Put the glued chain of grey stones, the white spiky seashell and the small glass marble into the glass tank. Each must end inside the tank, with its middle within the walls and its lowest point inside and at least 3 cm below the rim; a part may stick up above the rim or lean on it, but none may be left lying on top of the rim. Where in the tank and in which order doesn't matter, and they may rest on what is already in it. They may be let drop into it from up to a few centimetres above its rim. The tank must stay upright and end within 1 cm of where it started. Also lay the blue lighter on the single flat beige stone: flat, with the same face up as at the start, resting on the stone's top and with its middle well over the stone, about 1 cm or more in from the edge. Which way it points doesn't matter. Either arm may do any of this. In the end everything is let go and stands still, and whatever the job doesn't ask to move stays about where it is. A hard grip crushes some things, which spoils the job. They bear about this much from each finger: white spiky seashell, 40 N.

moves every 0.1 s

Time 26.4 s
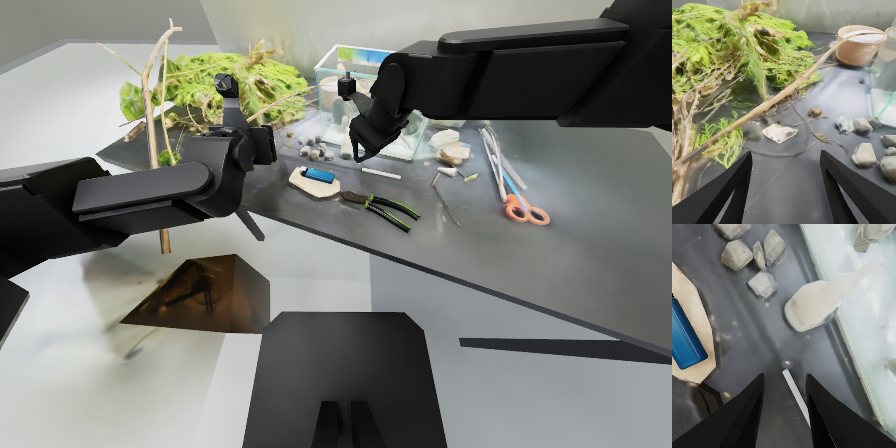C559 R511572332478595522571500571035e593508298 L453567343498543590600503500059e389542278

L499513506501497498500
L498513504500497499500
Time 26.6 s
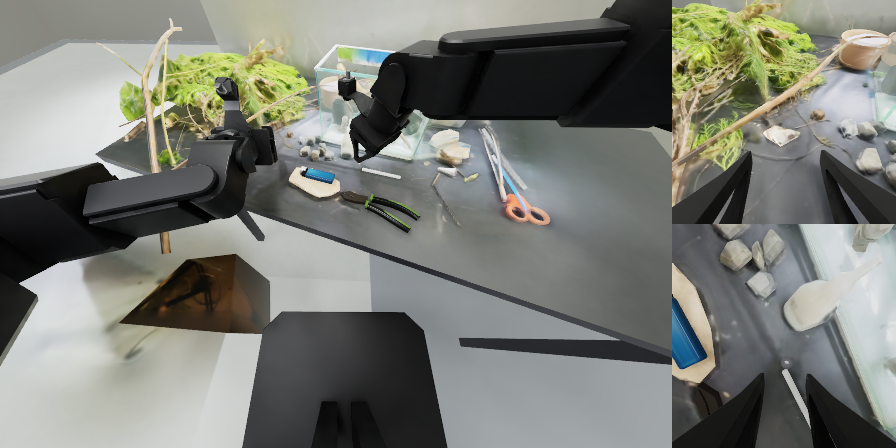C559 R512572332478595522571500571035e593508298 L452568344497542591600501502059e389545278

L500513503499497499500
L501512504499497499500
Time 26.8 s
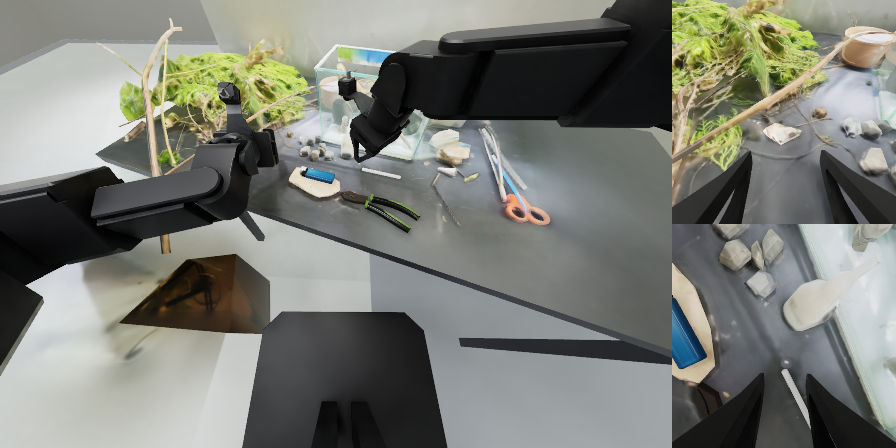C559 R512572332478595522571500571035e593508298 L452570345496542591600501504059e390546278

L501512504e506518497
L500512503500498499500e505519496
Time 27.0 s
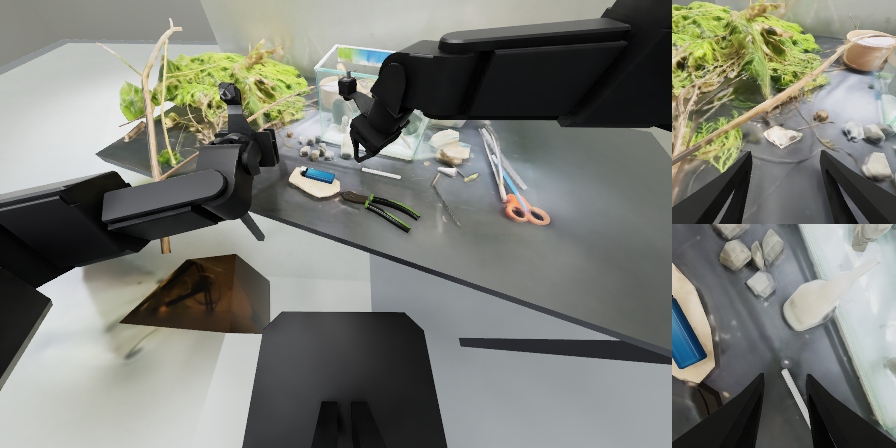C559 R512572332478595522571500571035e593508298 L452570345495540591600500505059e390549277

L500513501498498499500
L500507501
